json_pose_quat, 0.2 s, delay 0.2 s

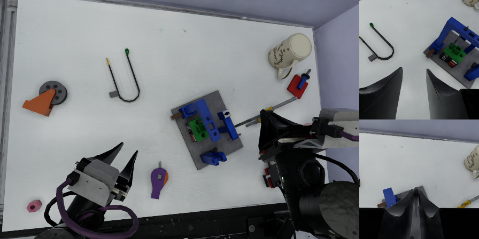R 349 -61 348, 95 0 -31, 3 -100 9, 7. L 285 204 249, 85 -48 -20, -45 -87 19, 32. Camera 297 199 700, 12 -23 -97, -2 -97 23
{"right": {"position": [0.349, -0.061, 0.348], "rotation": [0.027, 0.809, 0.036, 0.586], "gripper": 0.007}, "left": {"position": [0.285, 0.204, 0.249], "rotation": [0.219, 0.764, -0.124, 0.593], "gripper": 0.032}}

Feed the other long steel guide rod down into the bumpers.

{"right": {"position": [0.323, -0.033, 0.363], "rotation": [-0.038, 0.794, 0.052, 0.604], "gripper": 0.000}, "left": {"rotation": [0.220, 0.764, -0.125, 0.594], "gripper": 0.033}}
